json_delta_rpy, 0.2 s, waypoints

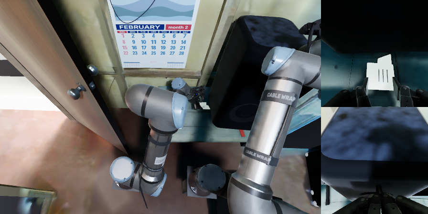R 393 -417 561, 51 2 -86, 5 -100 0, 0. L 492 -214 23, 4 -59 -80, -100 -8 0, 49. Camera -128 31 1078, 48 3 -88, 8 -100 2

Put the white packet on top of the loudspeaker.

{"right": {"position": {"x": -0.1, "y": 0.0, "z": 0.0}}, "left": {"position": {"x": -0.6, "y": 19.7, "z": 41.9}, "rotation": {"roll": -0.1, "pitch": 0.0, "yaw": 2.9}, "grip": 0.09}}
